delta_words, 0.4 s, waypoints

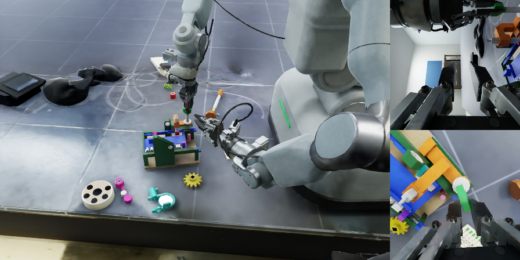R -24 733 965, 1 100 0, 49 -1 87, 14. L 5 646 806, -63 1 78, 0 100 0, 20. Camera 873, 0 65 76, 100 0 0

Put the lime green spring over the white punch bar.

R left 5 down 1 away 1 tipleft 1 open 15 L right 0 tipaway 0 close 1
